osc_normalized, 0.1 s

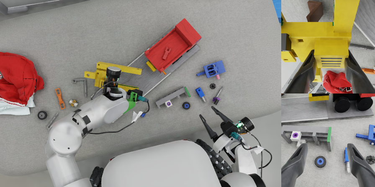R 177 -202 129, 87 35 -34, 37 -93 0, 41. L 336 80 82, 49 16 -86, -84 34 -41, 28. Camera 204 9 1023, 9 -3 -100, -22 -97 1

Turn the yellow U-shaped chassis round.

[0.000, 0.000, 0.000, 0.000, 0.000, 0.000, -1.00, -0.026, 0.009, -0.014, -0.005, 0.058, 0.161, 1.00]
